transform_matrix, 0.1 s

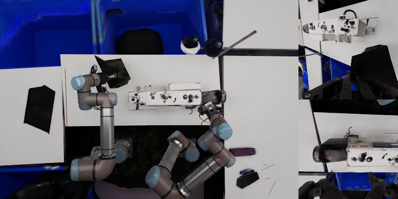R 374 -337 409, 45 3 -89, -1 100 3, 87. L 577 269 398, 24 -55 -80, -6 82 -57, 11. Camera 400 56 1696, 1 -1 -100, -1 -100 1
right matrix: -0.894 -0.007 0.449 0.374 0.006 1.000 0.026 -0.337 -0.449 0.026 -0.893 0.409; gripper: 0.087
left matrix: -0.968 -0.063 0.244 0.577 -0.191 0.816 -0.546 0.269 -0.165 -0.575 -0.802 0.398; gripper: 0.011

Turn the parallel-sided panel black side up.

left matrix: -0.968 -0.051 0.246 0.545 -0.186 0.805 -0.563 0.336 -0.170 -0.591 -0.789 0.341; gripper: 0.000
